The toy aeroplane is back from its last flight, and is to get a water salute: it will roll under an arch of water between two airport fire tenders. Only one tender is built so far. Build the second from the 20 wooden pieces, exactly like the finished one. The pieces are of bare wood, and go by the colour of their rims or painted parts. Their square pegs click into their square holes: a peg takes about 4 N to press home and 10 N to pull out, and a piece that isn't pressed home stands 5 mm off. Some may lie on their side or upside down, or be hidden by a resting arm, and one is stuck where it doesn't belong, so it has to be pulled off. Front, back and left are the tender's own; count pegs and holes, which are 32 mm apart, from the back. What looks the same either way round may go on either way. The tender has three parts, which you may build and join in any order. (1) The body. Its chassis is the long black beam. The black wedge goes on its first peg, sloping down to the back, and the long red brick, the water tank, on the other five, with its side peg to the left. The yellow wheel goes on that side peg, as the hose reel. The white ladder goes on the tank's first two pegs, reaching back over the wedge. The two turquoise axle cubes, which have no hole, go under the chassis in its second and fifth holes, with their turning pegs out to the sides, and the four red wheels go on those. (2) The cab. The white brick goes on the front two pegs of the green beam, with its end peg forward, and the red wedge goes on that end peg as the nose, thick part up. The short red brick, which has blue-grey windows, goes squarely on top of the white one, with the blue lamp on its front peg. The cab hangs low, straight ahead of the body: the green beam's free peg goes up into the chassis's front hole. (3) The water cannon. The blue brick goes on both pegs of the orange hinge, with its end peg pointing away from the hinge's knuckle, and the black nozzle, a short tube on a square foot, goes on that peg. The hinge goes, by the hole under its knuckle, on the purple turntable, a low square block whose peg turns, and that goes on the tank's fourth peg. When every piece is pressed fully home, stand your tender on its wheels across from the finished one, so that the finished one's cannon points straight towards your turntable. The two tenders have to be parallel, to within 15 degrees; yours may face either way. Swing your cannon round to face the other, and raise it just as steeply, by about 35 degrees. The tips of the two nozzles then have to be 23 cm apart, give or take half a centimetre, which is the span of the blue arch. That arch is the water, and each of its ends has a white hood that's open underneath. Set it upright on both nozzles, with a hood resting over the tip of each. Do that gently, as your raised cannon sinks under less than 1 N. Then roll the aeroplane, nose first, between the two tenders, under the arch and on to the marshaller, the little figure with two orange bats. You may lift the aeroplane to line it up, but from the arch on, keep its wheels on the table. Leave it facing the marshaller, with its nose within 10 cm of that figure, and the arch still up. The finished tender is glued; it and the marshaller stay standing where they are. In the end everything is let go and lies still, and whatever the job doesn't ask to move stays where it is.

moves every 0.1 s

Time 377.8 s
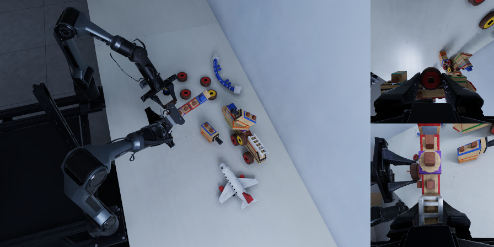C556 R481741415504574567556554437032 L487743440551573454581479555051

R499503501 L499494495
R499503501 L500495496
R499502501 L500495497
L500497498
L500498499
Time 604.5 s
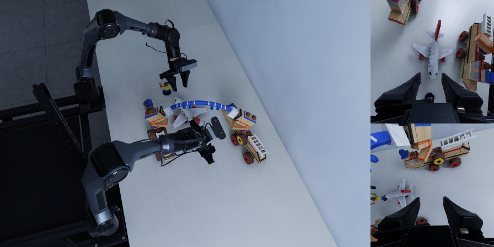C556 R523744397532583545541530414055 L499753468517585451421482441049

done
